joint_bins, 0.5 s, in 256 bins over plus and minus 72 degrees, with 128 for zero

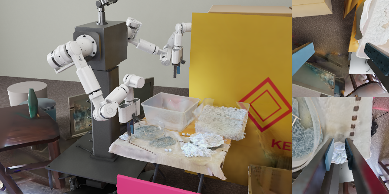R joints -61 85 32 -108 30 115 82, 233 -155 48, 3 1 -100, -23 -97 -2, 19. L joints 28 62 -58 -96 117 -133 135, 339 429 246, -1 0 -100, 3 -100 0, 94. Camera 906 -1739 890, -32 88 -34, 94 34 0

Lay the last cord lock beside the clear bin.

152 109 127 130 147 99 75 0 128 128 128 128 128 128 128 255
